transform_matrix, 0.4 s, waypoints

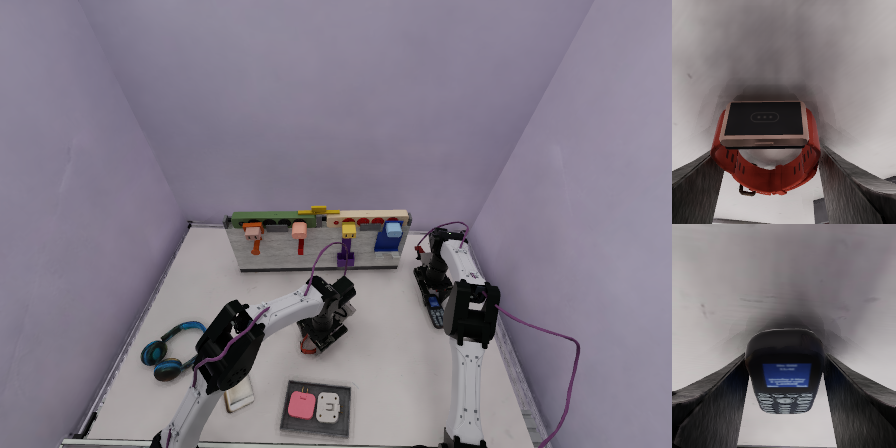R 441 -367 16, -7 0 -100, 14 -99 0, 50. L 292 24 15, 2 2 -100, -74 -67 -3, 64. Camera -46 -24 880, 69 -1 -72, 1 -100 3
right matrix: 0.988 0.139 -0.069 0.441 0.139 -0.990 -0.005 -0.367 -0.068 -0.005 -0.998 0.016; gripper: 0.050
left matrix: 0.672 -0.740 0.022 0.292 -0.740 -0.672 0.016 0.024 0.002 -0.027 -1.000 0.015; gripper: 0.064

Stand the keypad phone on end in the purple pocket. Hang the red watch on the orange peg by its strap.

right matrix: 0.982 0.132 0.135 0.420 0.133 -0.991 0.005 -0.342 0.135 0.013 -0.991 0.057; gripper: 0.009
left matrix: 0.700 -0.697 0.153 0.300 -0.698 -0.714 -0.060 0.038 0.151 -0.065 -0.986 0.052; gripper: 0.062
